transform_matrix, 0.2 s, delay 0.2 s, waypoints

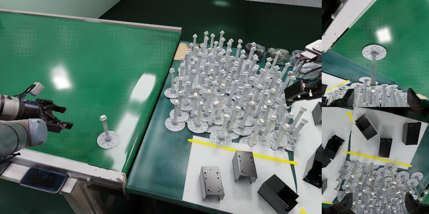R 377 -365 405, 47 2 -88, -2 100 1, 87. L 482 345 193, 44 -63 -64, 82 57 0, 88. Camera -65 -24 792, 72 4 -69, 6 -100 0
right matrix: -0.880 -0.016 0.475 0.377 -0.009 1.000 0.018 -0.365 -0.475 0.012 -0.880 0.405; gripper: 0.087
left matrix: -0.360 0.821 0.442 0.482 0.524 0.570 -0.632 0.345 -0.771 0.004 -0.636 0.193; gripper: 0.088

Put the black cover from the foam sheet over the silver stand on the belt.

left matrix: -0.358 0.816 0.453 0.436 0.501 0.577 -0.645 0.387 -0.788 -0.005 -0.616 0.247
